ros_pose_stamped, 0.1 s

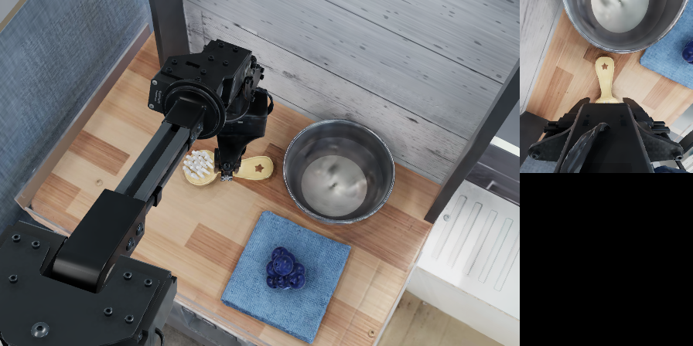R 338 71 70, -3 4 -100, -87 -49 0, 35. Camera 80 -112 770, 33 18 -93, 49 -87 0
pose: {position: {x: 0.3376, y: 0.0715, z: 0.0696}, orientation: {x: -0.863, y: 0.505, z: 0.022, w: 0.013}}
gripper: {position: 0.0351}

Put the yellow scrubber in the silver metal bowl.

pose: {position: {x: 0.3369, y: 0.0676, z: 0.0526}, orientation: {x: -0.881, y: 0.473, z: 0.022, w: 0.013}}
gripper: {position: 0.0359}
